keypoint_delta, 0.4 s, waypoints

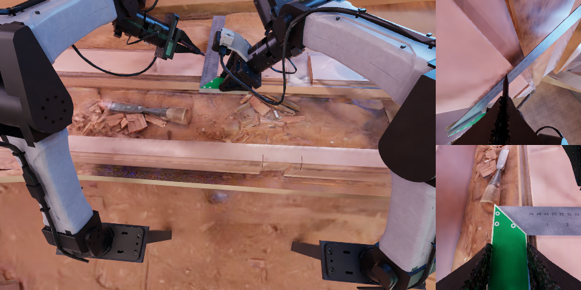R -1 446 346, -72 69 -2, 10 13 99, 40. L -78 438 442, 76 64 9, 38 -55 74, 6. Camera 569, -4 93 37, 100 4 0

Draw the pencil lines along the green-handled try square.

R508511510515517558510504478 L506504453497507484501498492
